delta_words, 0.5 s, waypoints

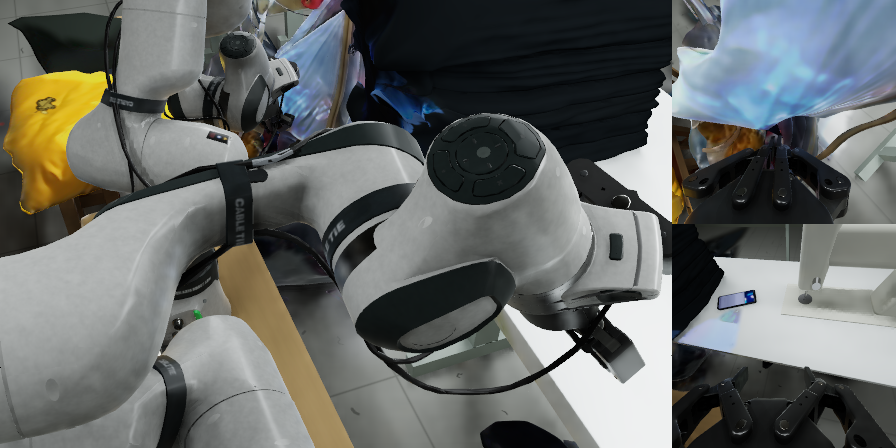R 245 557 464, 45 84 31, 50 5 -86, 89. L -147 940 1375, 10 87 49, 94 8 -32, 8. Camera 1465, 0 67 75, 100 0 0

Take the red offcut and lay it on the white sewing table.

R left 40 up 4 away 40 tipaway 6 ccw 23 tipright 2 L left 37 up 90 near 171 tipnear 27 cw 11 tipleft 7 close 8
